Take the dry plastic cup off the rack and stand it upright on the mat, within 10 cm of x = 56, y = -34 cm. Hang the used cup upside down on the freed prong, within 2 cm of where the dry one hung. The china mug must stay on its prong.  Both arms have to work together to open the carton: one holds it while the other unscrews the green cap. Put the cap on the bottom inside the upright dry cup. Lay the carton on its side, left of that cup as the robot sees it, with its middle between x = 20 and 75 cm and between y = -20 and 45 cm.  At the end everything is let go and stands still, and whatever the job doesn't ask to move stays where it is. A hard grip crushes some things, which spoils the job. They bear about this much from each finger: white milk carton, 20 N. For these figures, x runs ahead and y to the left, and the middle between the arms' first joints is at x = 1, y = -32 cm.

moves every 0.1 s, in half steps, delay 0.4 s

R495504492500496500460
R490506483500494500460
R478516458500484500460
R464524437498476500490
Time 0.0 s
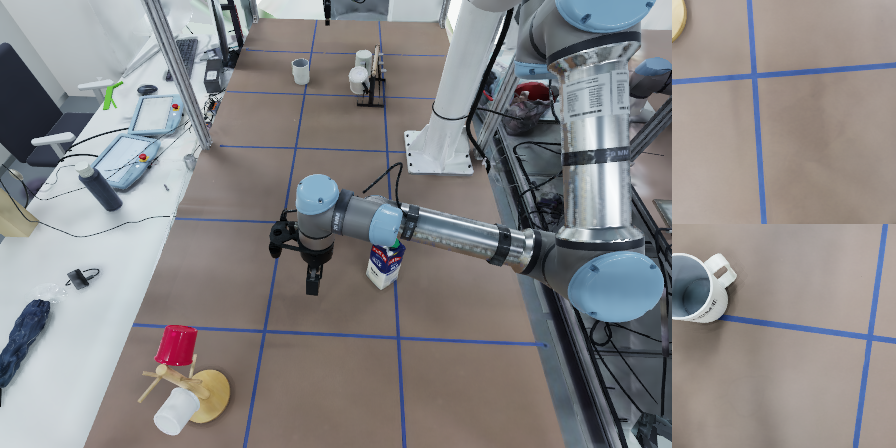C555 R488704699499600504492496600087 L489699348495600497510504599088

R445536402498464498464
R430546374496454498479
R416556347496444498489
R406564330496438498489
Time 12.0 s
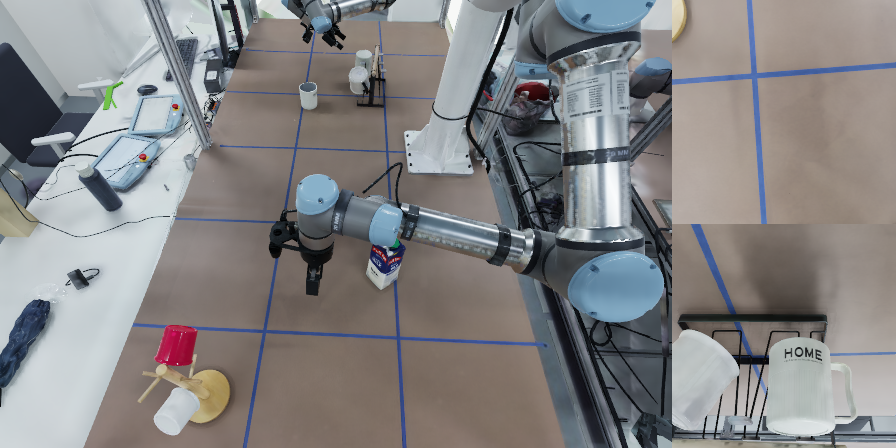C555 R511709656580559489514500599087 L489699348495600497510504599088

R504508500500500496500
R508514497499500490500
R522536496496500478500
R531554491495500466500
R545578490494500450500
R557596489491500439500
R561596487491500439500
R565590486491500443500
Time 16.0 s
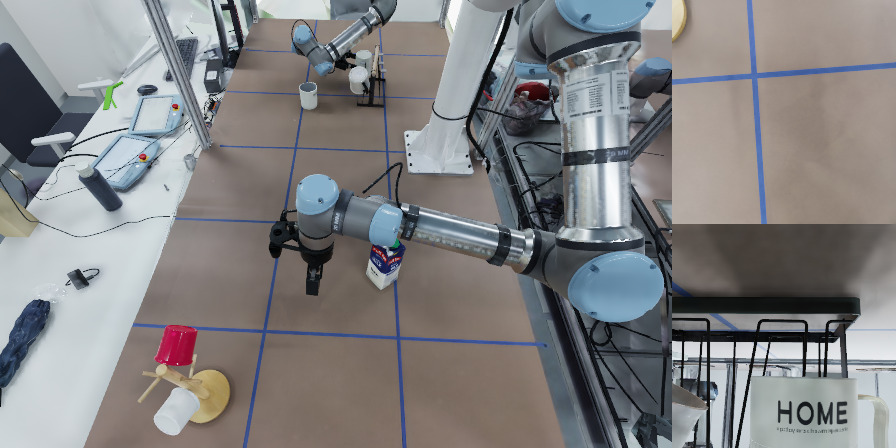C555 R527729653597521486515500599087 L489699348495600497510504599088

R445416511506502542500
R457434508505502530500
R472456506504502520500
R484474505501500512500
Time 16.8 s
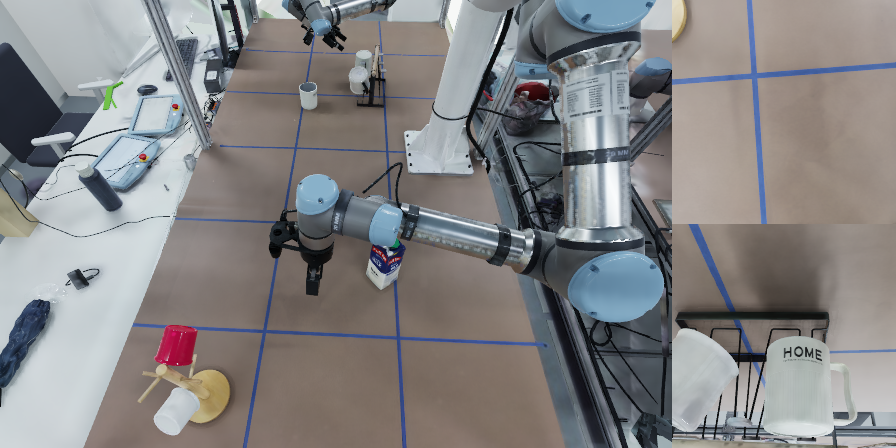C555 R511710656581557488515501599087 L489699348495600497510504599088

hold
hold
hold
hold
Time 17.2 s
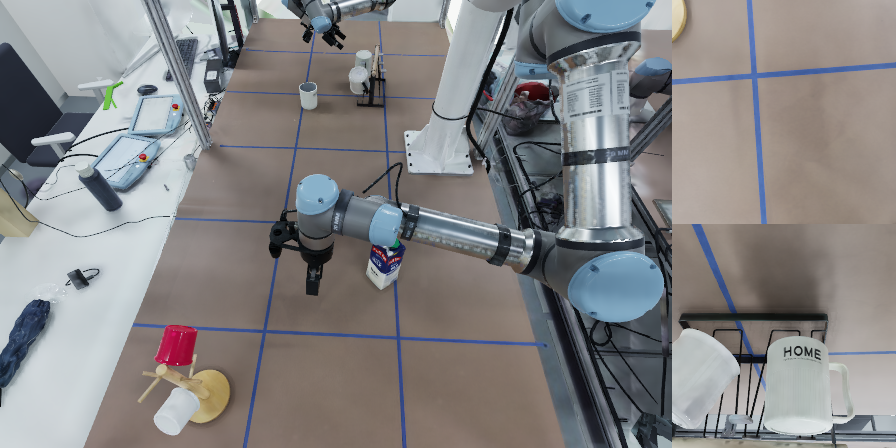C555 R511709656580559488514501599087 L489699348495600497510504599088

hold
hold
R500502496
R499502492
R499502492
R499502492
R499502492
R501502494
R502502496
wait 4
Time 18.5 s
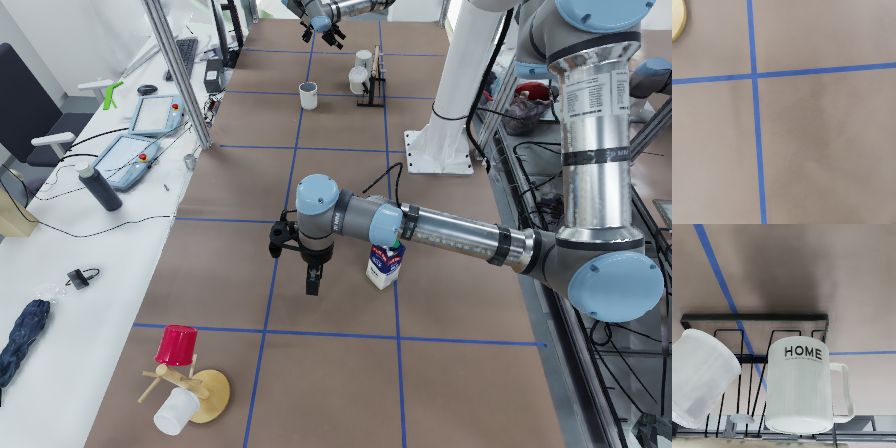C555 R511709655580559488515501599087 L489699348495600497510504599088

hold
R504506500500500496500
R508512499499500492500
R520534498498498478500
R530552497497498468500
R544576496496498452500
R554594495493498440500
R558596493493500440500
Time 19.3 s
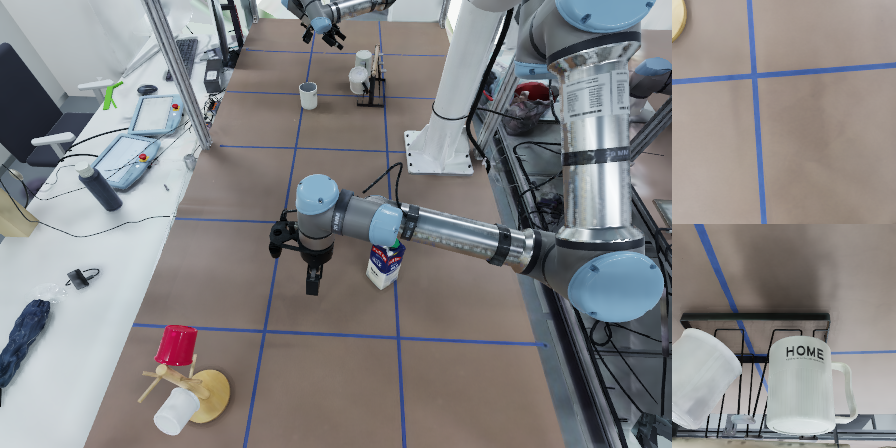C555 R511710655581557488515501599087 L489699348495600497510504599088

R562592492493500442500
R564574492494500454500
R564558492497500464500
R562542492498500474500
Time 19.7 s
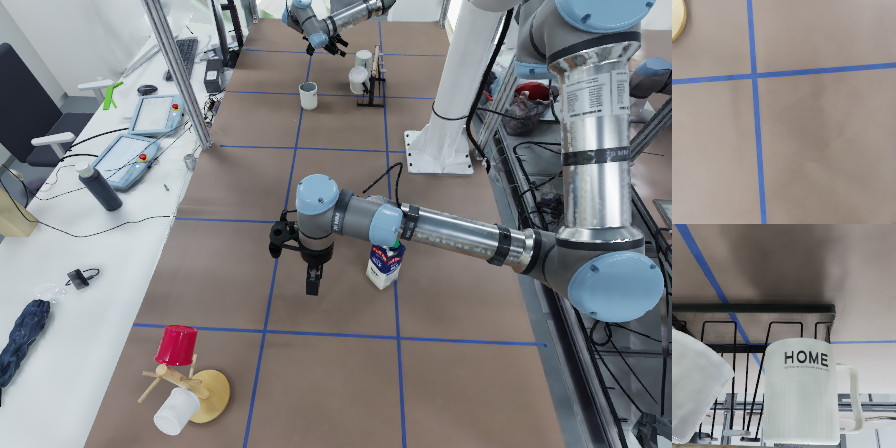C555 R516718654590542488514500599087 L489699348495600497510504599088

R558530493498500482500
R554520493499500488500
R552516495499500494500
R552512497
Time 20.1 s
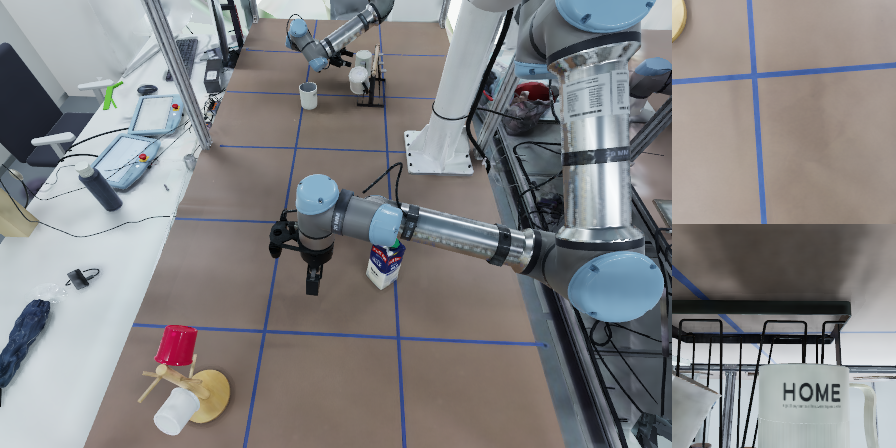C555 R523728653597523487514500599087 L489699348495600497510504599088

R550510496
R544508496
R540506496
R528504500
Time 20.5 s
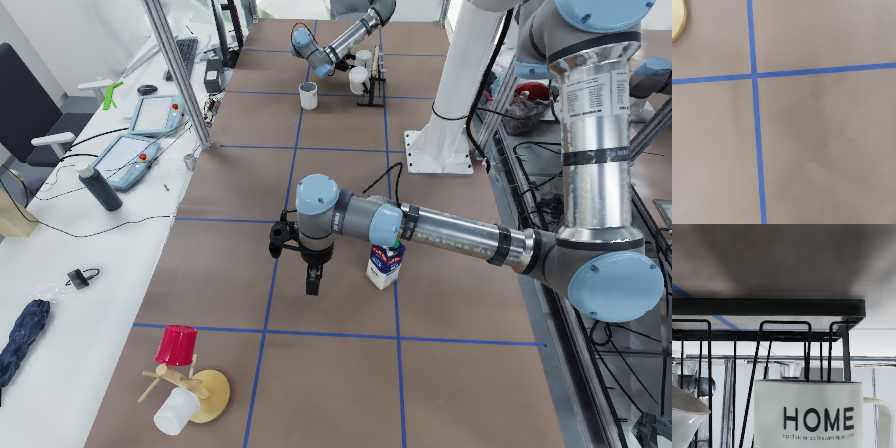C555 R530731652598517487513500599087 L489699348495600497510504599088

R518502500
R510502501
R506502501
R504502502
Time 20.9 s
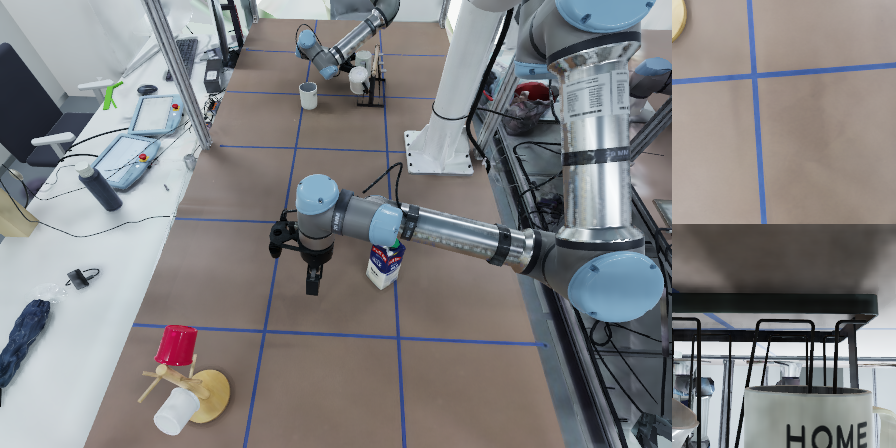C555 R535732652598517487513500599087 L489699348495600497510504599088

hold
hold
hold
hold
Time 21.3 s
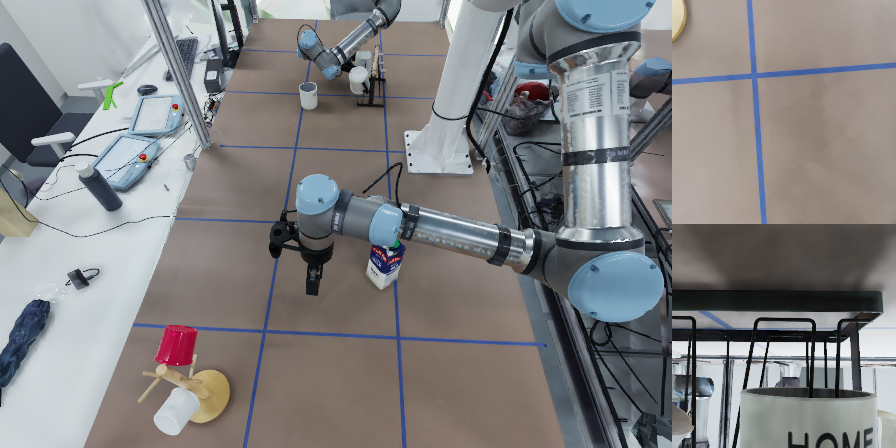C555 R536732651598517487513500599087 L489699348495600497510504599088

hold
R490498501
R480496502
R462492505
R444488507
R436480508501500506500
R430474508501500514500
R424454509503500532500
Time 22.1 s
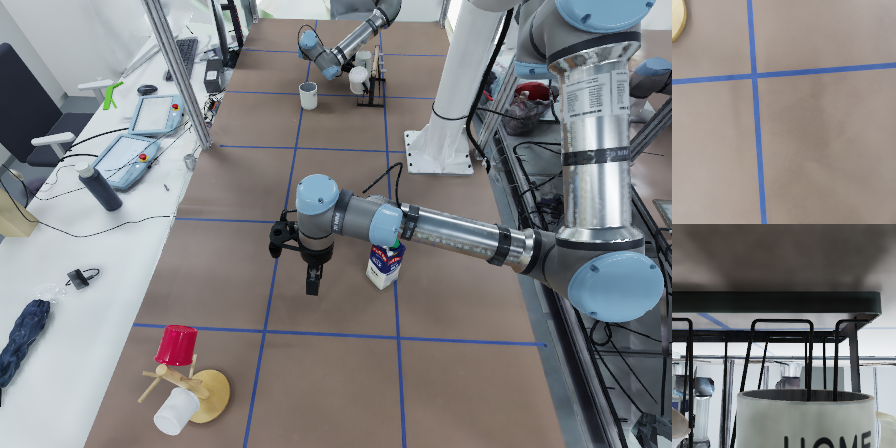C555 R536732652598516487514499599087 L489699348495600497510504599088

R421438511504500548500
R415416512507500558500
R413400514508500564500
R419396511507500560500
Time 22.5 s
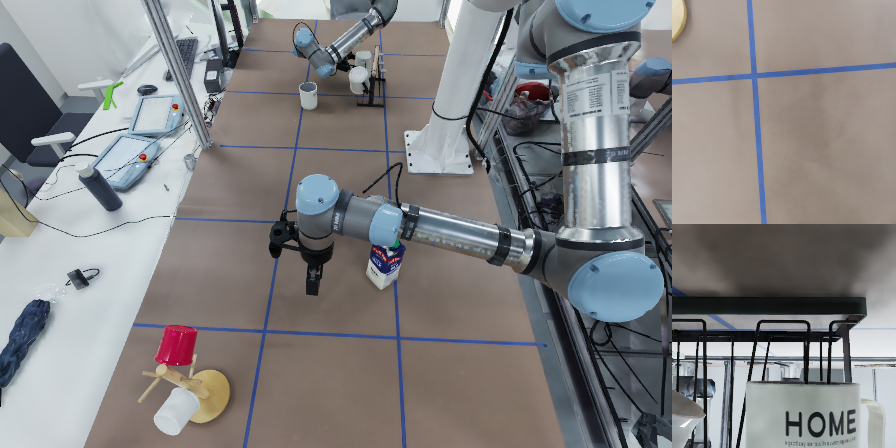C555 R530730653597518487514499599087 L489699348495600497510504599088

R427398511507500554500
R443416509504502542500
R457434508503502532500
R470456505502500520500
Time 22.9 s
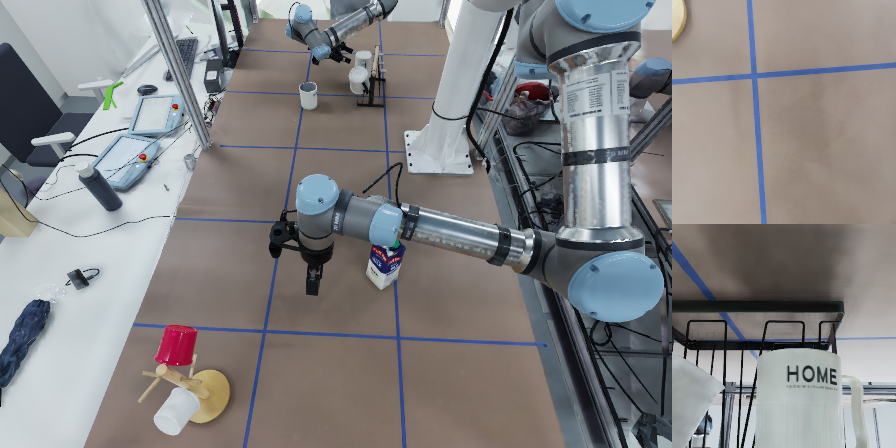C555 R520722654591539488513499599087 L489699348495600497510504599088

R482474504501500512500
R490486503501500506500
R494492503
R496496502
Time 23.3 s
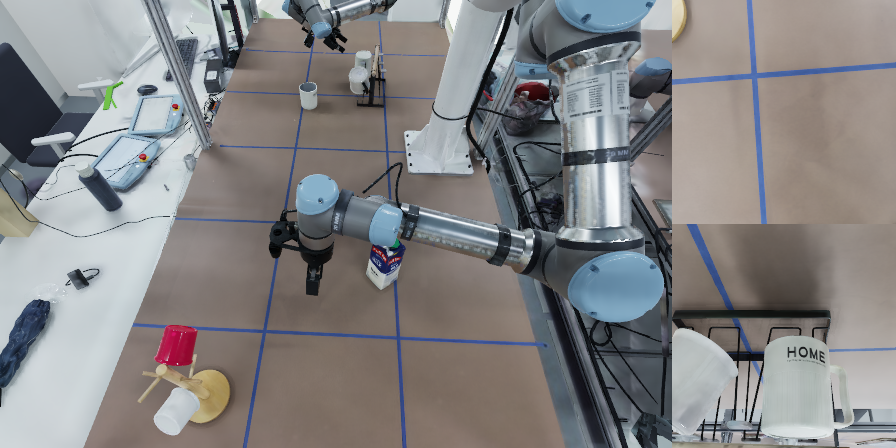C555 R512711655582556489514500599087 L489699348495600497510504599088

R496496502
R498498502
hold
hold
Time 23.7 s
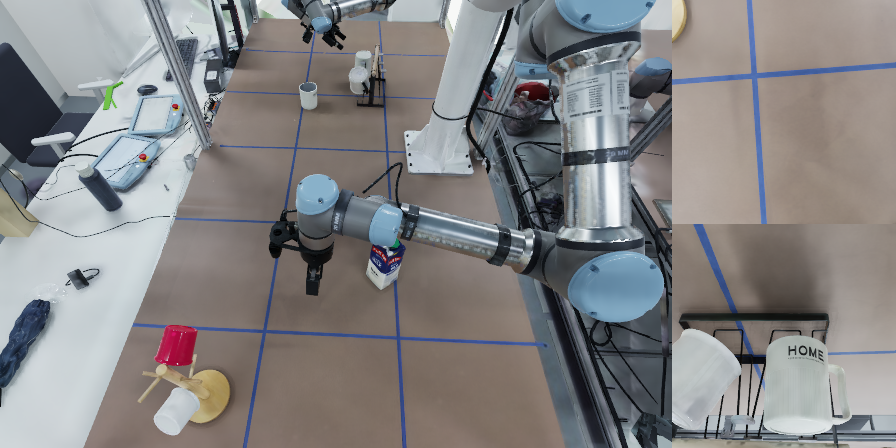C555 R511709655580559489514500599087 L489699348495600497510504599088

hold
hold
hold
R500500496
R497500494
R497500494
R497500494
R497502494
R500502496
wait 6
R504506500500500496500
R508514499499500492500
R520534498496500478500
R530554495495500466500
R544578494494500450500
R556594493492500438500
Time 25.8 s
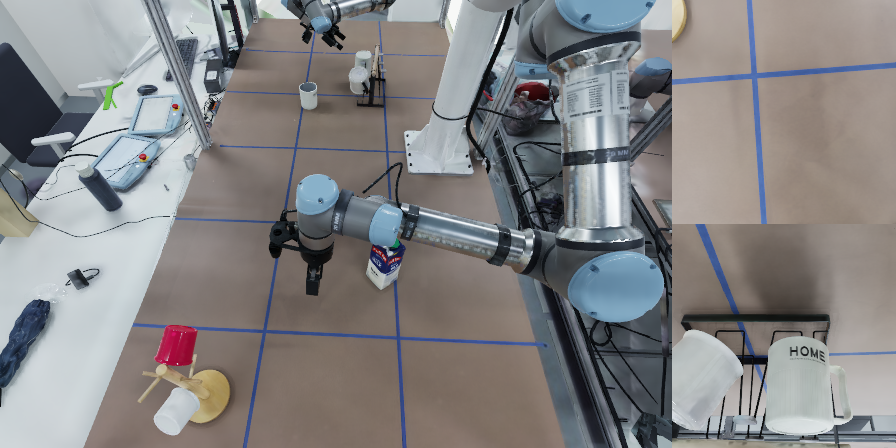C555 R511709654580558489514500599087 L489699348495600497510504599088

R560594493492500438500
R564590492493500442500
R563572490494500454500
R564556492495500464500
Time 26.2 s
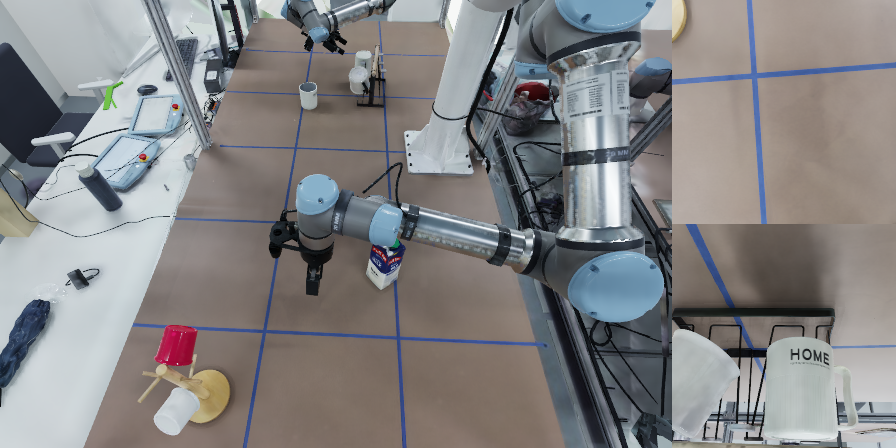C555 R514715654587548488514500599087 L489699348495600497510504599088

R562540492498500476500
R560530493498500482500
R556520493499500490500
R554516495499500494500
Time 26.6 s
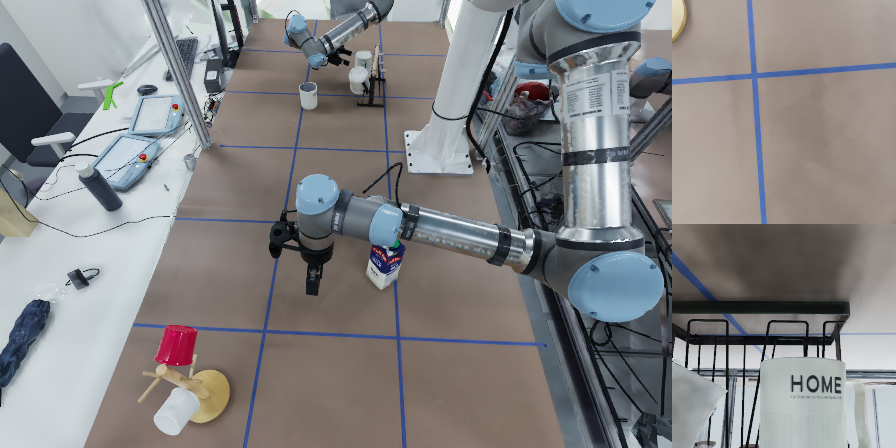C555 R521726653596525487514500599087 L489699348495600497510504599088

R552512497
R550508496
R544506496
R538504497
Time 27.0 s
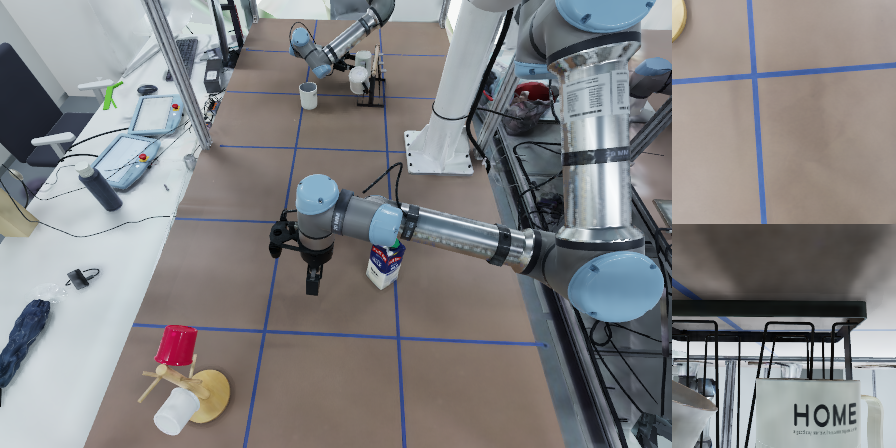C555 R529731652598517487514500599087 L489699348495600497510504599088

R526504500
R516502501
R510500501
R506500501
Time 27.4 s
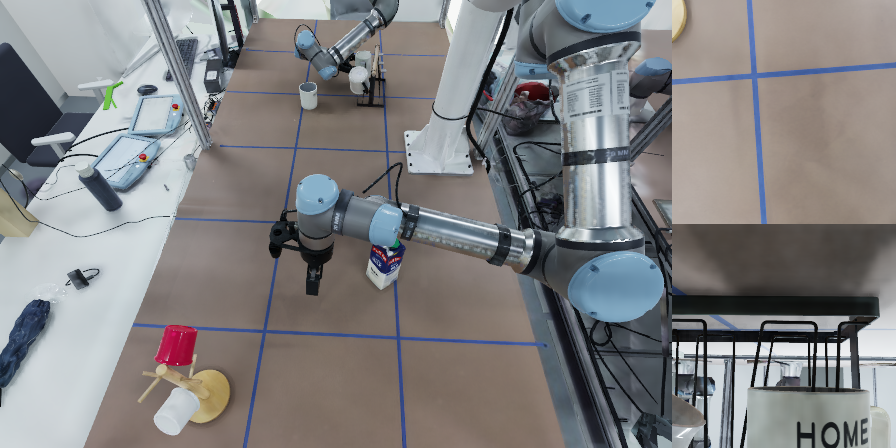C555 R534732651598516487513500599087 L489699348495600497510504599088

hold
hold
hold
hold
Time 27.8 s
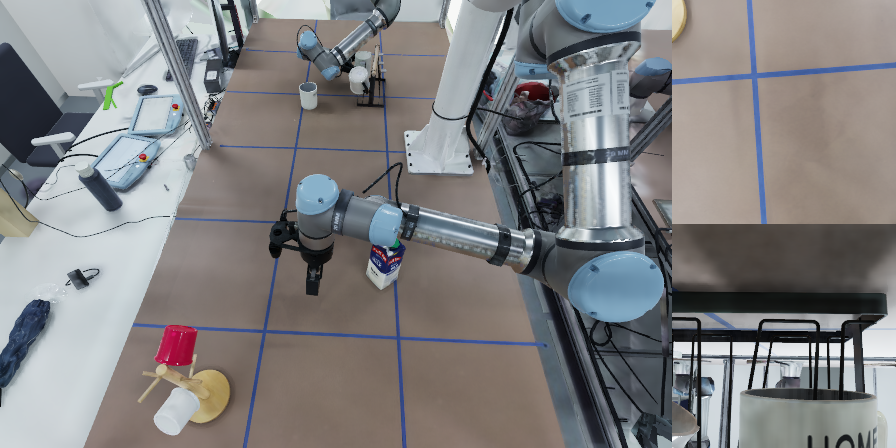C555 R536732651598516487513500599087 L489699348495600497510504599088

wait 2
R488498501
R480496502
R462494503
R446490507
R436482508501500508500
R431474510501500514500
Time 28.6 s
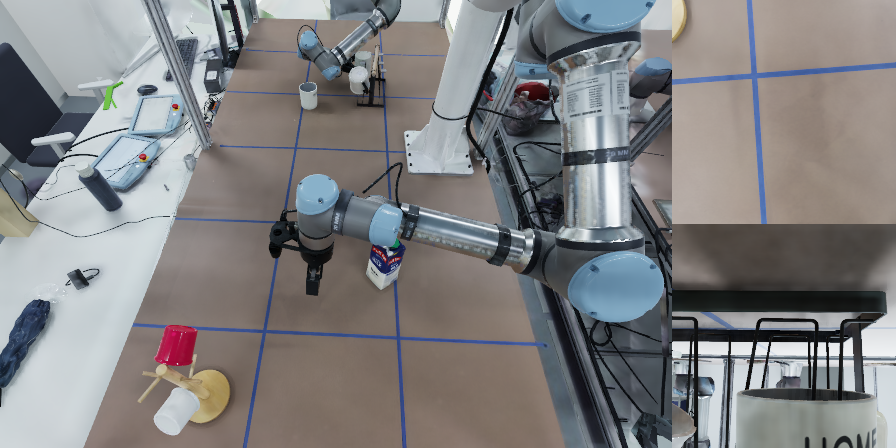C555 R536732651598516487514499599087 L489699348495600497510504599088

R425454511503500532500
R421438511504500548500
R415416512507500558500
R413400514508502564500
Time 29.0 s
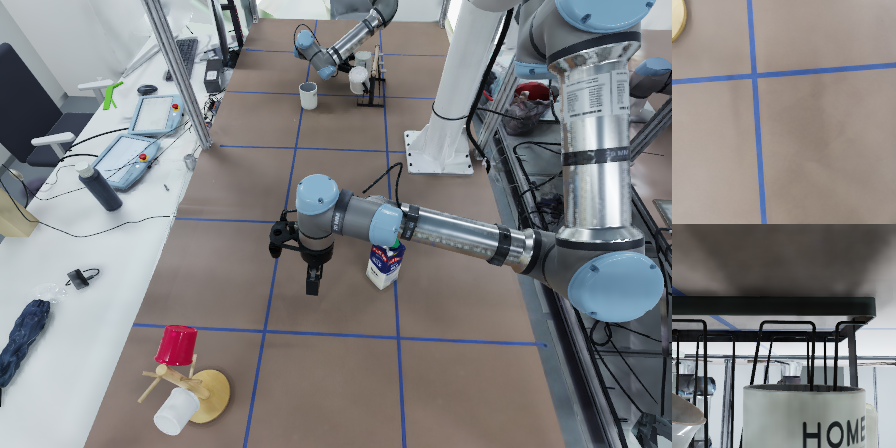C555 R530731652598517487514499599087 L489699348495600497510504599088

R419396511507502560500
R427398511507502554500
R443416509504500542500
R457434508503500530500
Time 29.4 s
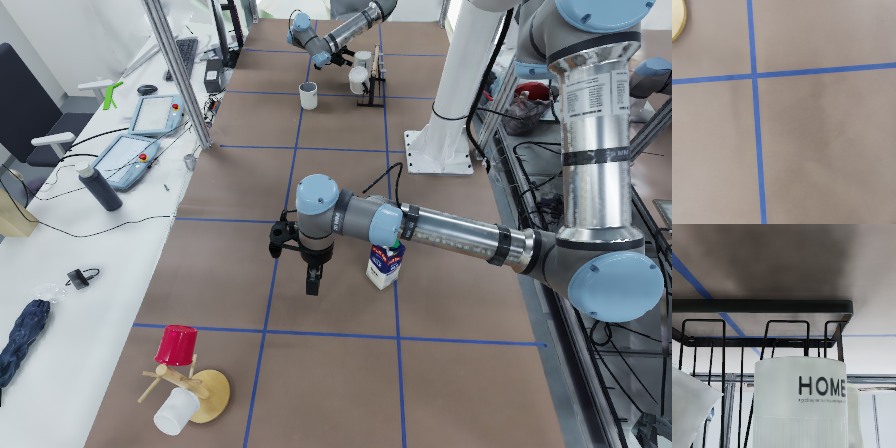C555 R522725653594533487513500599087 L489699348495600497510504599088

R470458505502500520500
R482474504501500512500
R490486503501500506500
R494492503
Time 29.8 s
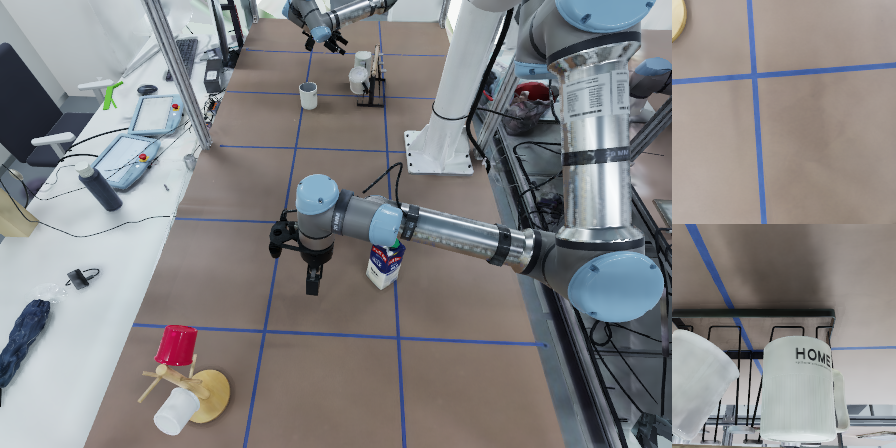C555 R513713654584553488514500599087 L489699348495600497510504599088

R496496502
R496498502
R498498502
hold
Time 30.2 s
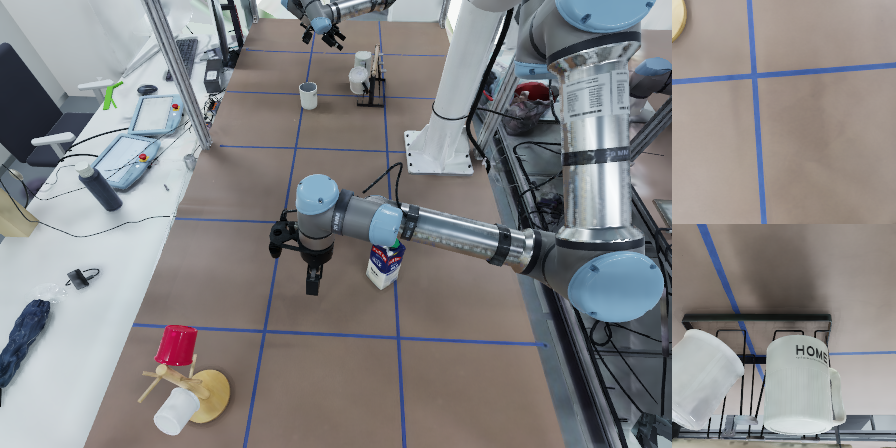C555 R511709654580558488514500599087 L489699348495600497510504599088

hold
hold
hold
hold
R498500498
R495502494
R495502494
R495502494
R498500496
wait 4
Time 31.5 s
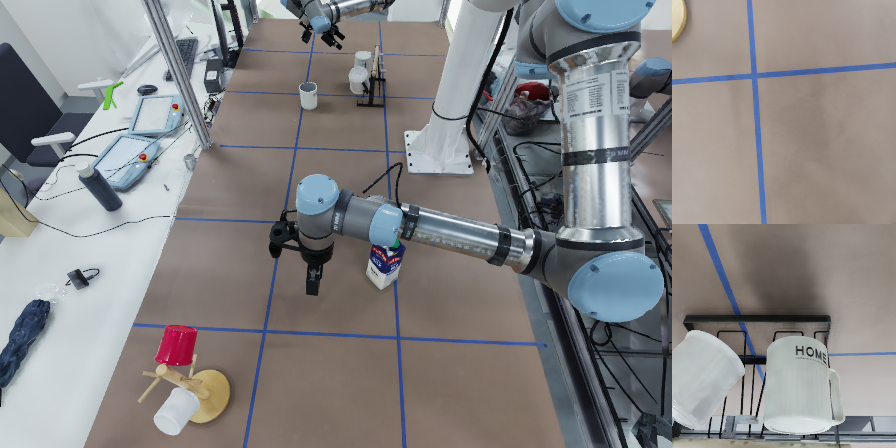C555 R510709654580559488514500599087 L489699348495600497510504599088

R506508499500502496500
R510516499499502492500
R520536496498500478500
R530554495497500466500
R544578494494500452500
R556594493493500440500
R560596493493500440500
R563592490493500442500
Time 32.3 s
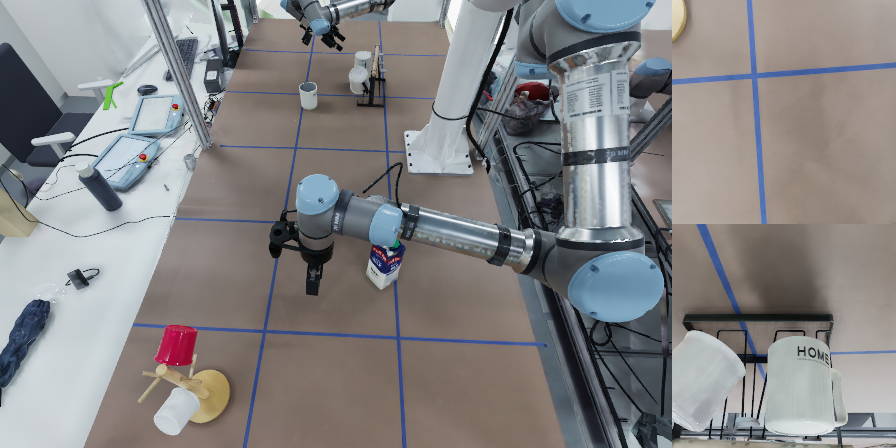C555 R511711654582556488515500599087 L489699348495600497510504599088

R563574490494500454500
R564558492495500464500
R562540492496500474500
R560530495498500482500
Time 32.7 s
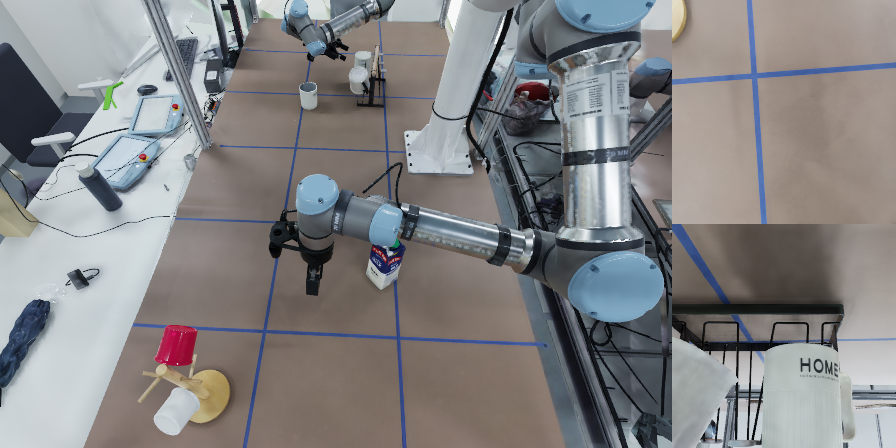C555 R517723652593533487514500599087 L489699348495600497510504599088

R556520495499500488500
R554516495499500494500
R552512497
R550510496
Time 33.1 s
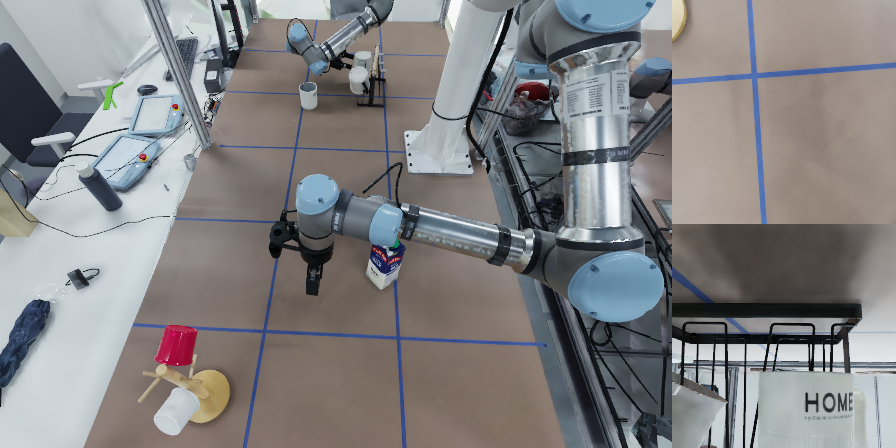C555 R524729651597520486514500599087 L489699348495600497510504599088

R544508496
R538506497
R528504498
R518502498
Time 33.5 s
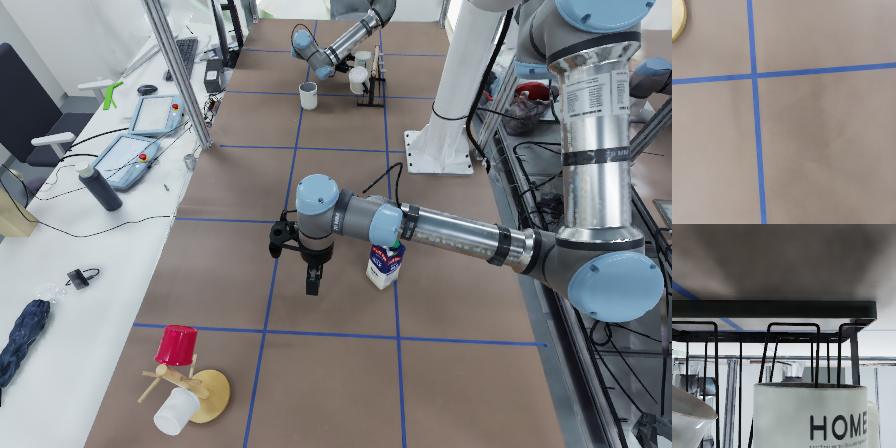C555 R531732650598517486514500599087 L489699348495600497510504599088

R510502499
R506502501
R504502502
hold
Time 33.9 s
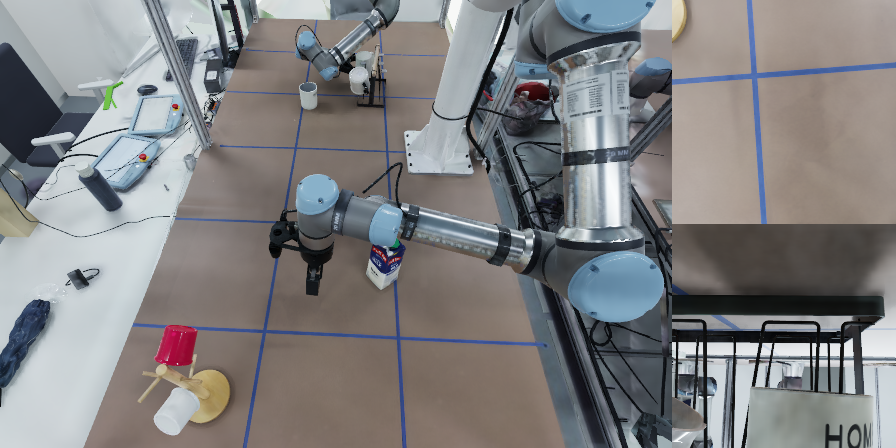C555 R535732650598516486514500599088 L489699348495600497510504599088

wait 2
R503500506
R505500508
R505502512
R505502514
R503502512
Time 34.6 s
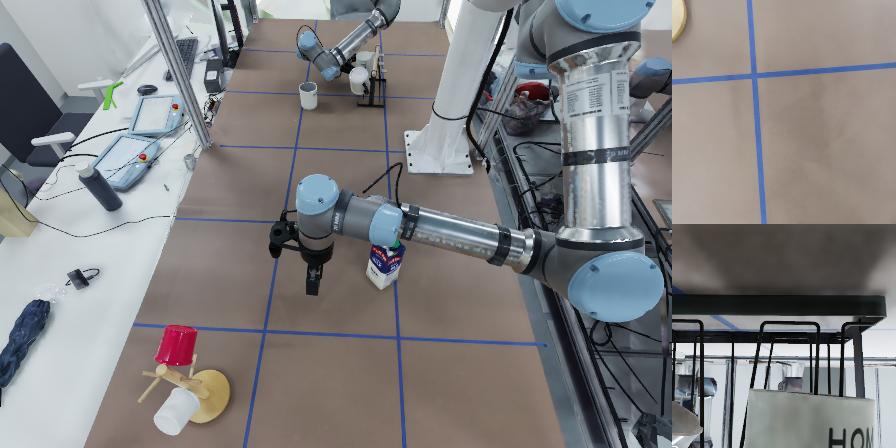C555 R536732650598516486514500599088 L489699348495600497510504599088

R503500508
R501500506500500500460
R500498504500500500460
R498498502500500500460
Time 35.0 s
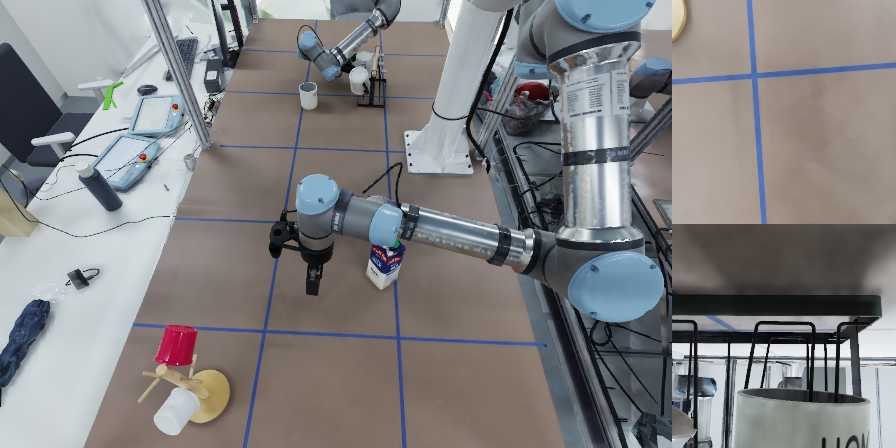C555 R536733651598516486514499599087 L489699348495600497510504599088

hold
R497492506500498504460
R493484511501496506460
R489468517501494514460
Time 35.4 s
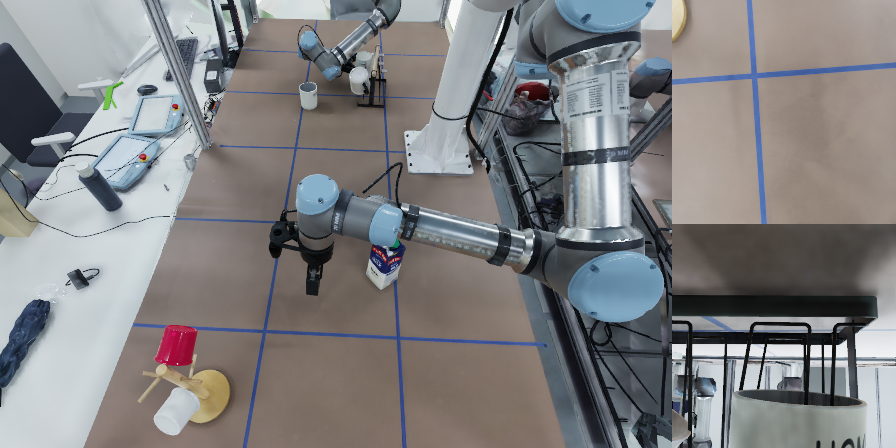C555 R537733651598516486514499599084 L489699348495600497510504599088

R486454523502490522490
R490440523503488530490
R496428520503488538490
R505412516502486548490
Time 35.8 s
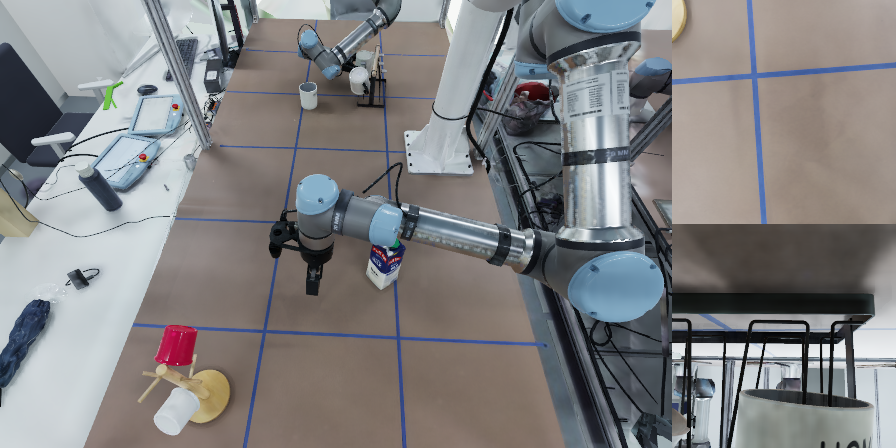C555 R536732652598518487514499599081 L489699348495600497510504599088

R513398513503484554490
R517382507503488558490
R516370503503490560490
R485388467506500564490
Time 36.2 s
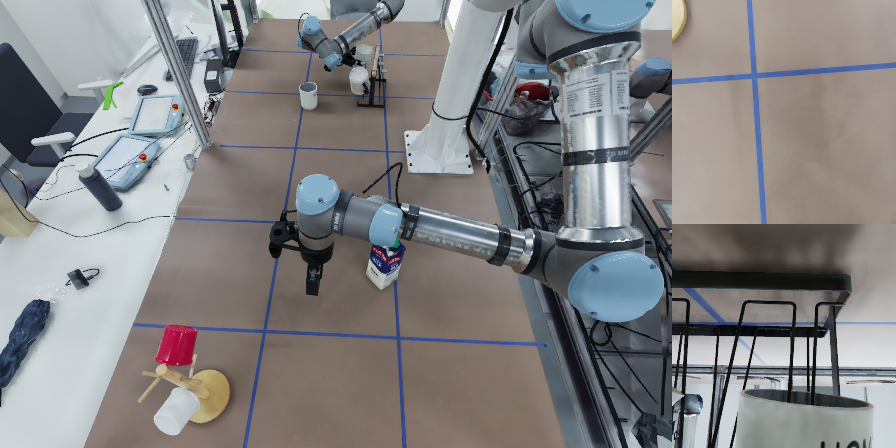C555 R535725655595529491509500600081 L489699348495600497510504599088

R452412434508506568490
R414444395511516573490
R386470366513522577490
R368486345513526581490
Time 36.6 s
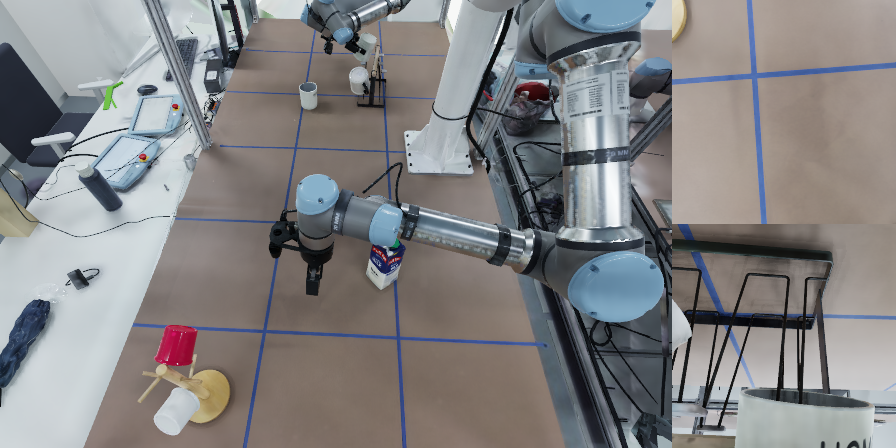C555 R536712656587550497504500600081 L489699348495600497510504599088

R359494334513528583490
R356500326514528585490
R354504324514526585490
R353510320516526591490
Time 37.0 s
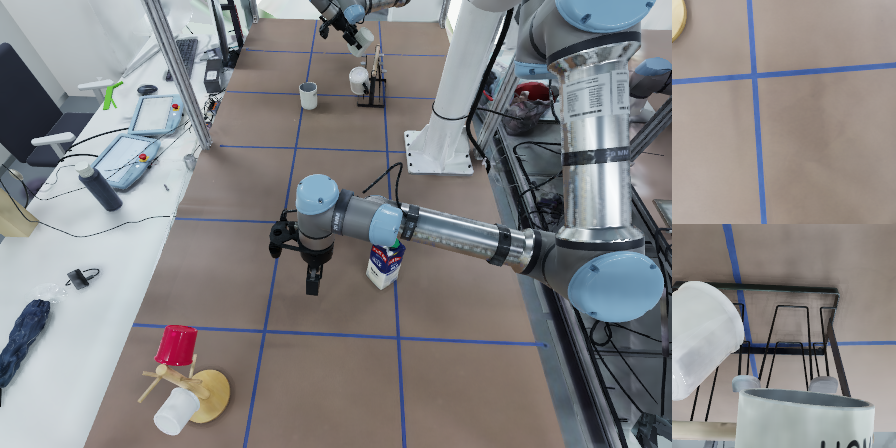C555 R526705643564576497510496599081 L489699348495600497510504599088

R353516318518524595490
R355522320523522598490
R357526320525522602490
R366532325527520604490
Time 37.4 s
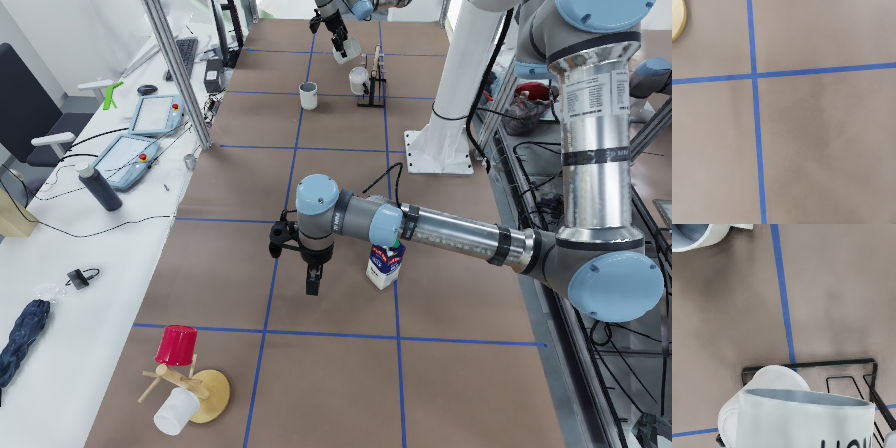C555 R510705626538593498520494598081 L489699348495600497510504599088

R373536333531518604490
R383542340535516603490
R390544347537514603490
R398546350541512603490
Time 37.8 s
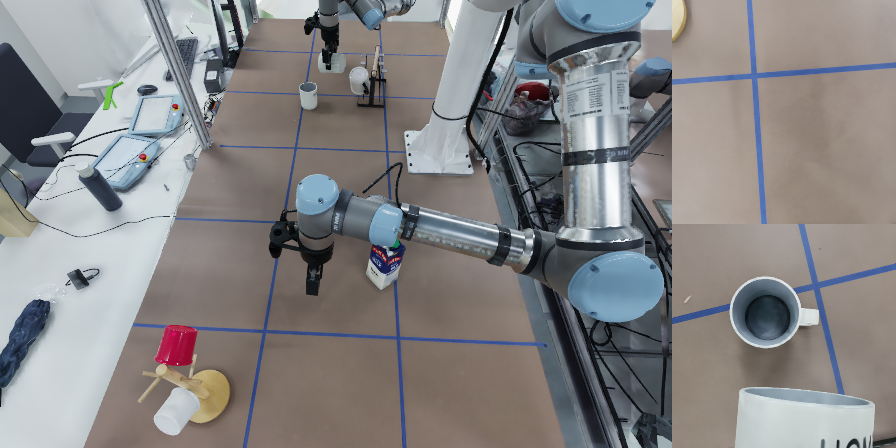C555 R491709604493599509533494594081 L489699348495600497510504599088

R405548354543510603490
R409548356545510600490
R413550357547510600490
R417548361545508596490
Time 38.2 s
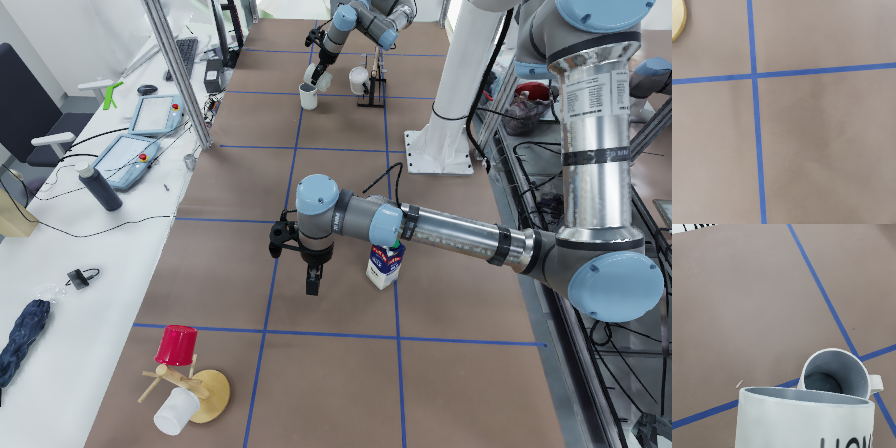C555 R476715586454585526542495591081 L489699348495600497510504599088

R422546364545508594490
R433554379540506585490
R442562393537504575490
R459576419529502560490
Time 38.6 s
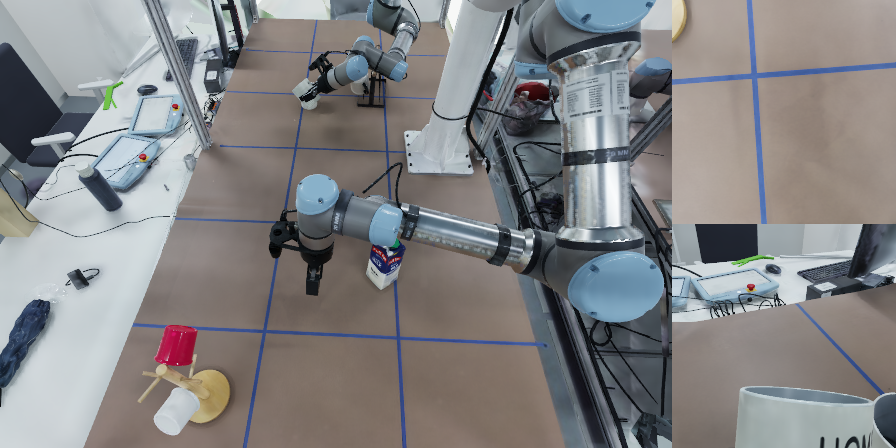C555 R465721572429557541548496588081 L489699348495600497510504599088

R473586440524500546490
R484578461517498531490
R494568476512498519490
R499546486507498511490
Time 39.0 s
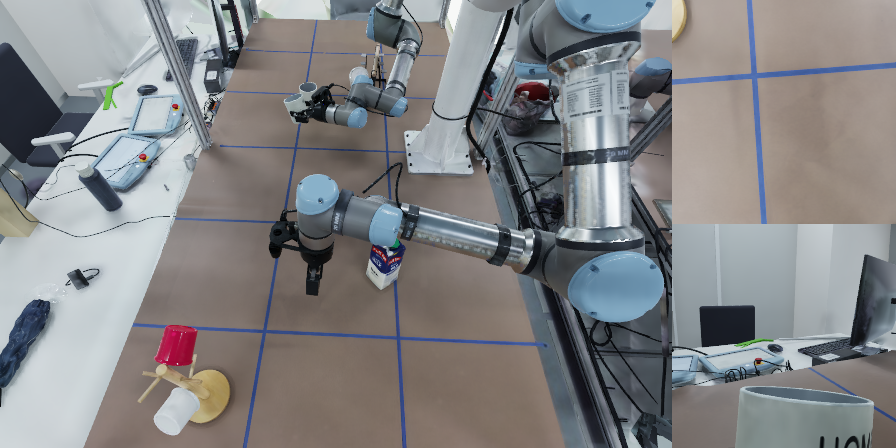C555 R456728559417520552553499585081 L489699348495600497510504599088

R501528492505498506490
R501514494
R502506496
R502502496
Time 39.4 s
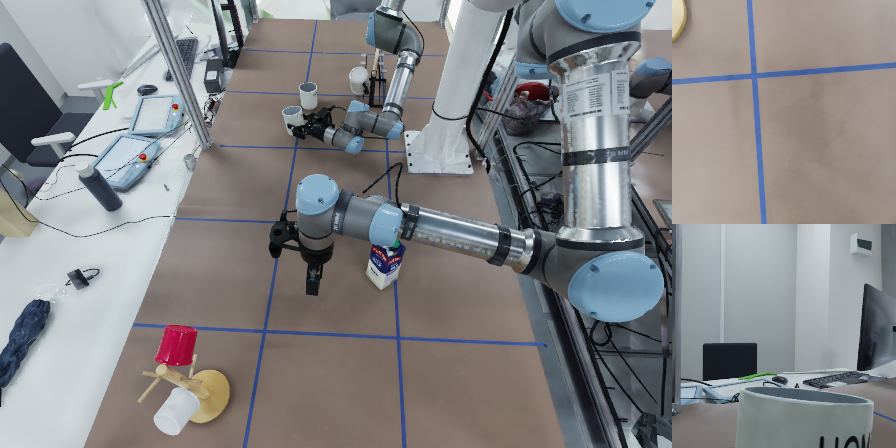C555 R453737553415503553553501585081 L489699348495600497510504599088

R503502494
R503500494
R502500496
hold
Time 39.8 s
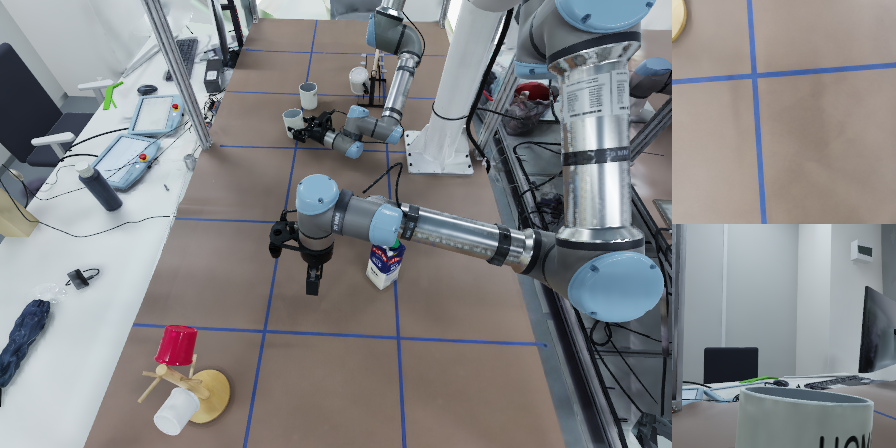C555 R453740553415500552552500585081 L489699348495600497510504599088

hold
hold
hold
R500508502
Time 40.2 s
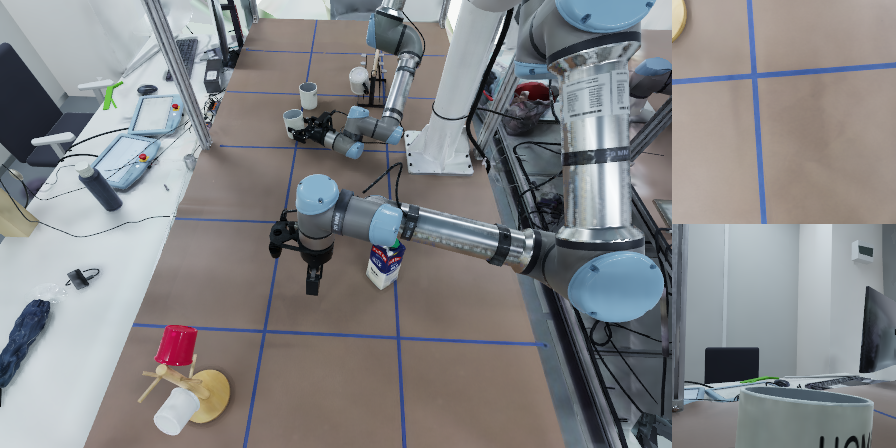C555 R454740552415500552552500585081 L489699348495600497510504599088

R500516504
R501524506
R501530508
R501524506
R501518506
R500510504
R500506502
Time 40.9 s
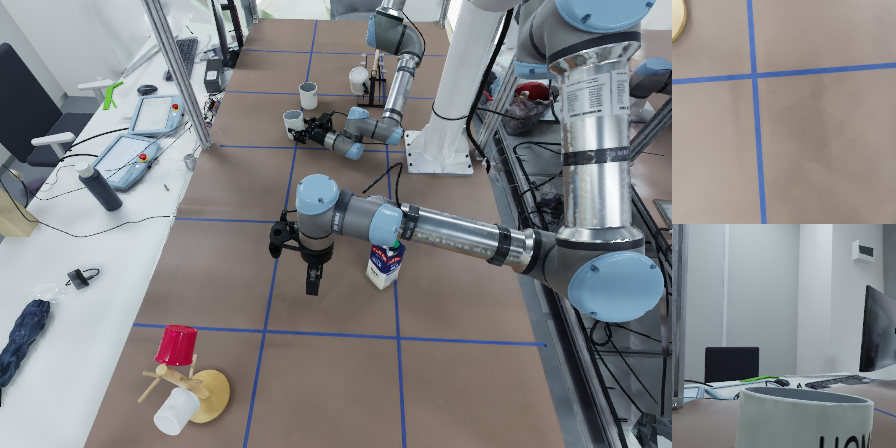C555 R454741553415500552552500585081 L489699348495600497510504599088

hold
hold
hold
hold
